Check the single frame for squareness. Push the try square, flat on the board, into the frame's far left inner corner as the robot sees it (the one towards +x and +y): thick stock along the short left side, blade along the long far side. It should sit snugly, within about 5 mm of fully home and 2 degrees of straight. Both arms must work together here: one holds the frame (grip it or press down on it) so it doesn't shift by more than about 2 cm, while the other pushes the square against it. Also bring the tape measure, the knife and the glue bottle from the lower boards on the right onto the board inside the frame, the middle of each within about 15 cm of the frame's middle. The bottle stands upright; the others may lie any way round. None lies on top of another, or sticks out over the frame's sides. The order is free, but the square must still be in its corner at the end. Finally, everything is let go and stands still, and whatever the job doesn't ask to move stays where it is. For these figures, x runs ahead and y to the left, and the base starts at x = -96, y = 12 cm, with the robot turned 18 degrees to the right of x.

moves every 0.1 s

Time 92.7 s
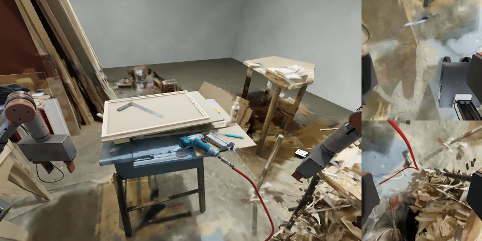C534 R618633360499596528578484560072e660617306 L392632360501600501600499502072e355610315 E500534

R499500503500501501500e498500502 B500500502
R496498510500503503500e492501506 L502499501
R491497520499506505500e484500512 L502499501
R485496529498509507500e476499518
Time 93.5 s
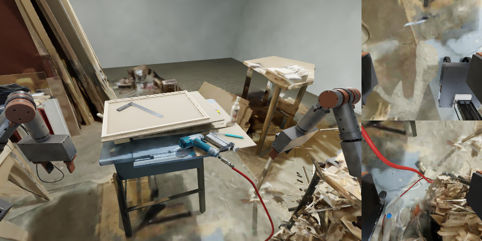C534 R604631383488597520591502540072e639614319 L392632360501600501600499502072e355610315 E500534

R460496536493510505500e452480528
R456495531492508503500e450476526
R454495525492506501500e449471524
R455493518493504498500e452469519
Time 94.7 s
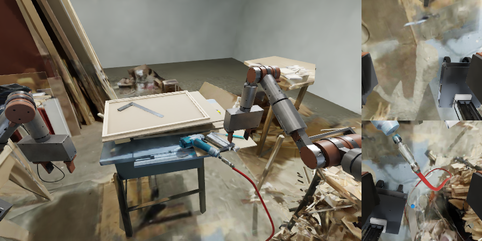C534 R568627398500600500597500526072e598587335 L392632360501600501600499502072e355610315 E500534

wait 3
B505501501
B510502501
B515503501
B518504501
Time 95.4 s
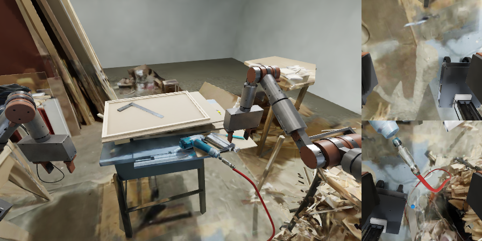C534 R568627399500600500597500526072e597587336 L392632360501600501600499502072e355610316 E500534

B519505501
B519505501
B519505501
B519505501
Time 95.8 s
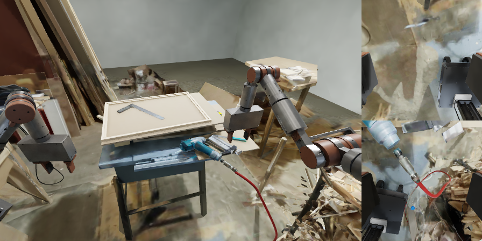C534 R565621395500600500597500525072e594581331 L389627357501600501600499501072e351605313 E500534

B519505501
B519505501
B519505501
B519505501
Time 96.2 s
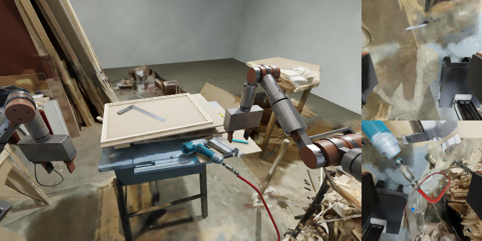C535 R562628397500600500597500526072e592588334 L387634358501600501600499502072e350612313 E500534

B519505501
B519505501
B519505501
B519505501
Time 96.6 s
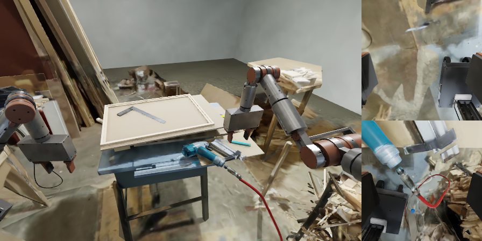C534 R563623398500600500597500525072e593583334 L388629359501600501600499502072e350607315 E500534

B519505501
B519505502
B519505501
B519505501
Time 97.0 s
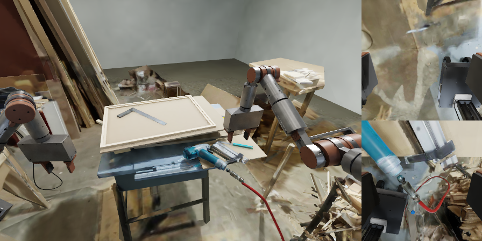C533 R563621399500600500597500525072e592581336 L387626361501600501600499501072e350604317 E500534

B519505501
B519505501
B519505501
B519505501
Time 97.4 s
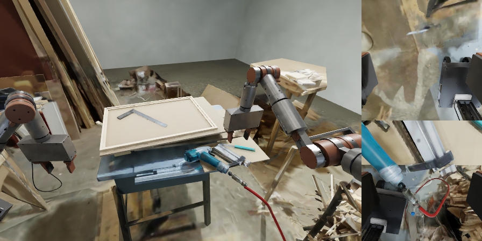C534 R562622398500600500597500526072e591582335 L386628360501600501600499502072e349606315 E500534

B519505502
B519505502
B519505501
B519504501
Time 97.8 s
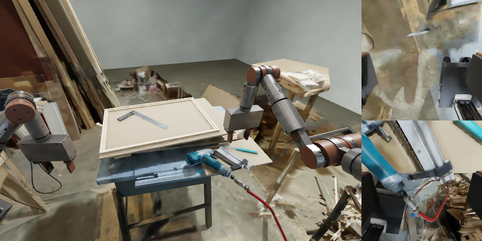C534 R565622397500600500597500525072e594582334 L389628359501600501600499502072e351606315 E500534

B519504501
B519504501
B519505501
B519505501
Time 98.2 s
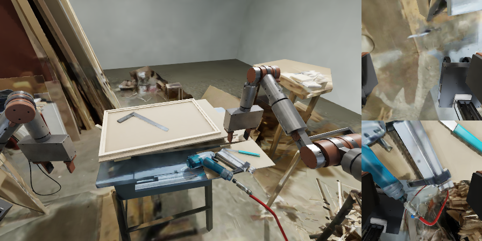C534 R564625399500600500597500526072e594585336 L388631359501600501600499502072e351609315 E500534

B520505502
B520505501
B520505501
B519505501
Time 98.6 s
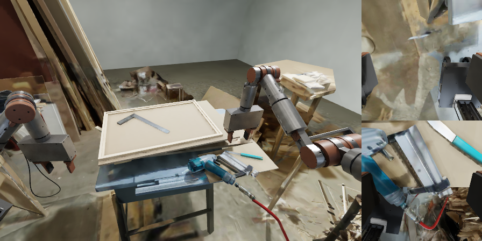C534 R563626399500600500597500526072e593586335 L388631360501600501600499502072e350609316 E500534

B519505502
B519505501
B519505501
B519505501
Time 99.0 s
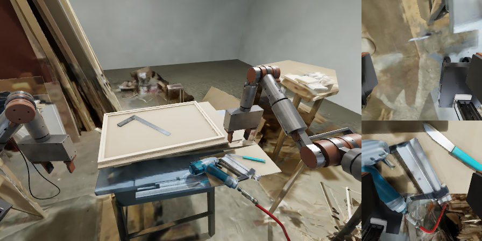C533 R563620401500600500597500526072e593580338 L388625362501600501600499502072e350603318 E500534

B519505501
B519505502
B519505501
B519505501
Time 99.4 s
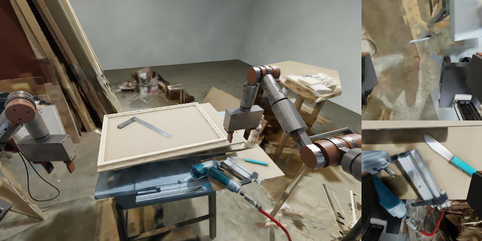C534 R561626397500600500597500525072e590586334 L385632359501600501600499501072e347610315 E500534

B519505501
B519505502
B519505501
B519505501
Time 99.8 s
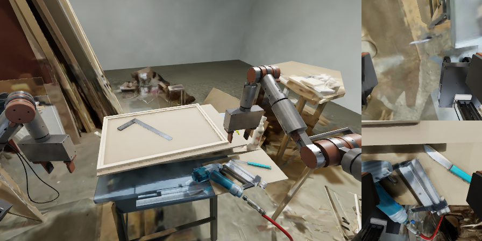C533 R561625400500600500596500527072e591585337 L386630359501600501600499503072e349609314 E500534

B519505501
B519505501
B519505501
B519505501
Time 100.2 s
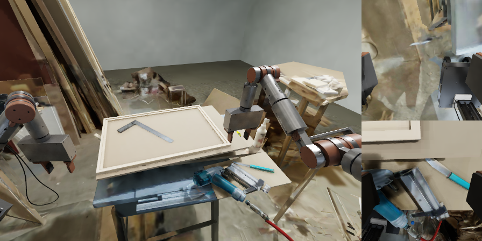C533 R562625400500600500596500526072e593585337 L387630360501600501600499503072e350608316 E500534

B519505501
B519505502
B519505502
B519505501
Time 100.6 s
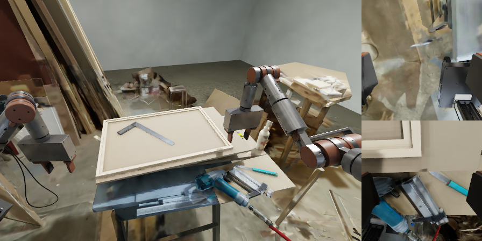C534 R568625398500600500597500524072e597585334 L392630361501600501600499501072e354609317 E500534

B519505501
B520505501
B520505501
B520505501
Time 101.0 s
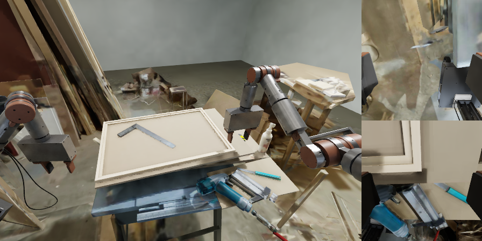C533 R565624398500600500597500526072e594584335 L389630359501600501600499502072e352608315 E500534

B519505501
B519505502
B519505502
B519505501
